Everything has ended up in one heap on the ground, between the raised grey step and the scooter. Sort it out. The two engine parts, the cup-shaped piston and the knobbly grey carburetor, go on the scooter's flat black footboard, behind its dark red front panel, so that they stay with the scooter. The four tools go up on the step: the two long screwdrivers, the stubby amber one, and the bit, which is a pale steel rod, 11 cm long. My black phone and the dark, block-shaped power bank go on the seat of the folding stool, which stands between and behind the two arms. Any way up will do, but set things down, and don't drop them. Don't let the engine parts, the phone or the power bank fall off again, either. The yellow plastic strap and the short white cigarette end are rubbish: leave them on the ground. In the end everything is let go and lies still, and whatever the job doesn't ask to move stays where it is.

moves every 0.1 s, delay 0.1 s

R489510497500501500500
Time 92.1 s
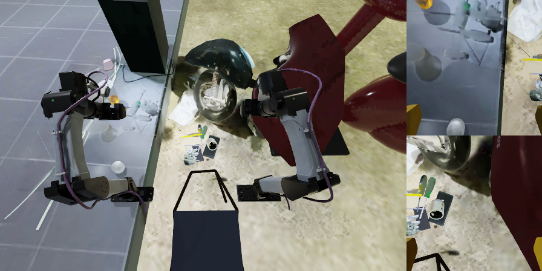C562 R558644357501586551600500497093 L407645357502587549600498500093

R479519493501503500500
R478521493501504500500
R479517493505507500500
R480513495508510501500
R478516494509511500500
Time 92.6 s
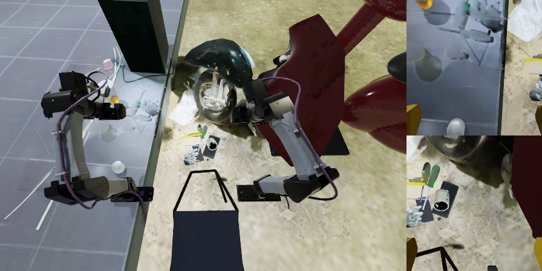C562 R547655353502589546600499499093 L407645357502587549600498500093

R476518495508512501500
R477519497509513501500
R477519498509513501500
R476521498508513501500
R475522499507513500500
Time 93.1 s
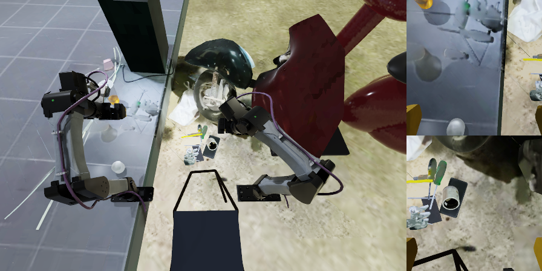C562 R534665347504587549600499494093 L407645357502587549600498500093

R474526499507513500500
R474527498506512499500
R475527498507512499500
R475526498507512500500
R475527498507512499500
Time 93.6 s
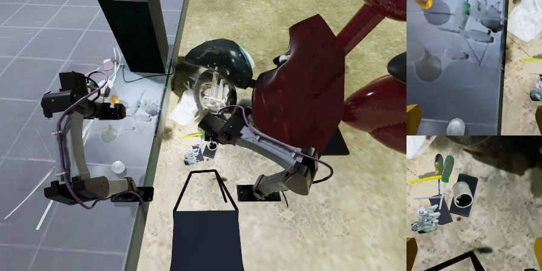C562 R522676344508586550599498488093 L407645357502587549600498500093

R474527497506511499500
R474526497507511499500
R475526497507511499500
R474524497507510500500
R473523497507510500500
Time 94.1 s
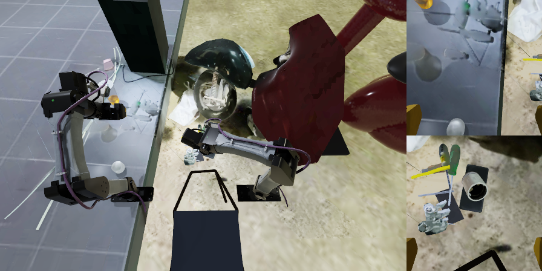C562 R510689340513585551598497480093 L407645357502587549600498500093

R471521498507509501500
R468519498508509501500
R468519498508509501500
R469520498508508500500
R470521497507508500500
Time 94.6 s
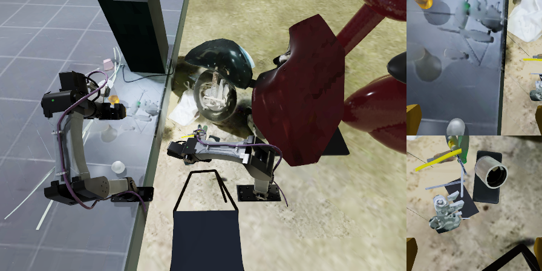C562 R495703335517584552596497473093 L407645357502587549600498500093

R471521497507507500500
R471522497507507499500
R472523497507507499500
R474524497507507498500
R478526496506507497476
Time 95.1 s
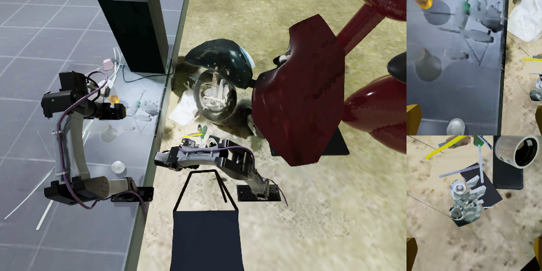C562 R481715331518583552594500467093 L407645357502587549600498500093

R481527496506508496476
R486526497506508495488
R496518498506507493500
R507515503505505492484
R514512508505503491484
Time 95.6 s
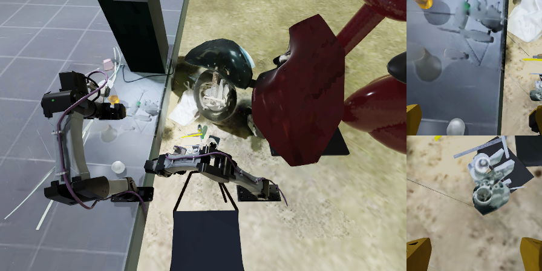C562 R470726329519583553592505460062 L407645357502587549600498500093

R515513510505502491492
R513514510505502491500
R512514510505502492500
R510511511505502494500
R508508512505502496500
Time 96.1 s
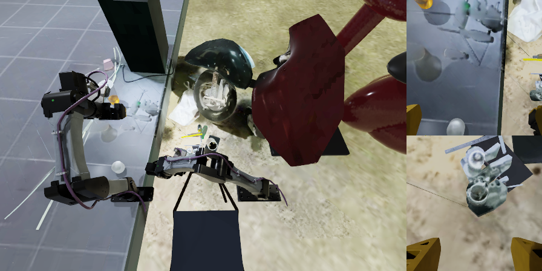C562 R472732329523582553591501460054 L407645357502587549600498500093

R507507513505502496500
R509509513505502495500
R511510513504502494500
R510507511504501494500
R510503510504501494500
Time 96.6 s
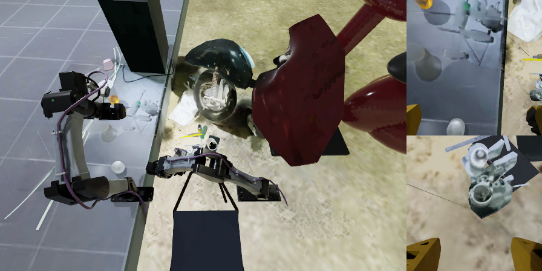C562 R471734330522582553591502459054 L407645357502587549600498500093

R510502509504501494500
R510502509504501494500
R510502508504501494500
R510502508504501494500
R509501507504501495500
R508498505503500496500
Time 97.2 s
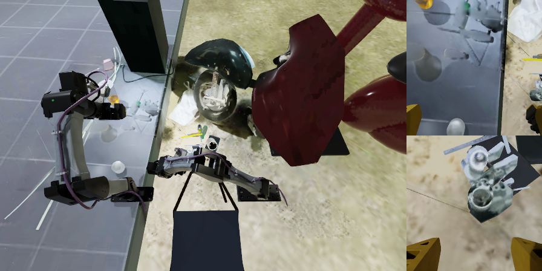C562 R472736332524580554591501458054 L407645357502587549600498500093

R506496503502500497500
R505497500
R504497499
R503498499
R502499499
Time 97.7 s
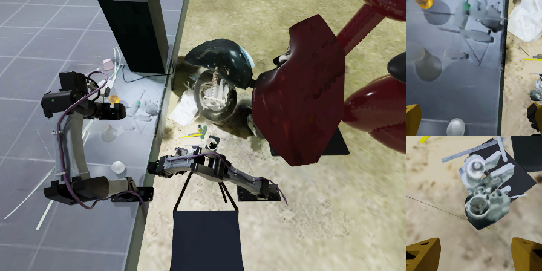C562 R473735333526578556591500458054 L407645357502587549600498500093

hold
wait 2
R503508505
R506516511
R510526517
R511534521
